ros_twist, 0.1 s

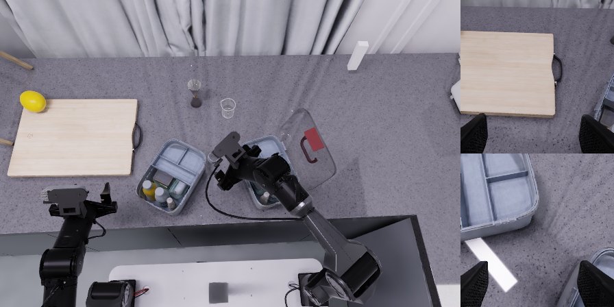R 309 -34 175, 37 41 -84, 73 -69 -1, 70. L 242 303 218, 83 4 -55, 3 -100 -3, 69. Camera -1 0 1013, 38 -5 -92, -4 -100 4

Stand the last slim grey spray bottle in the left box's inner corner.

right_twist: {linear: {x: -0.151, y: -0.182, z: 0.068}, angular: {x: 0.24, y: -0.25, z: -0.33}}
right_gripper: {position: 0.070}
left_twist: {linear: {x: 0.003, y: -0.008, z: -0.001}, angular: {x: -0.01, y: -0.01, z: -0.05}}
left_gripper: {position: 0.070}
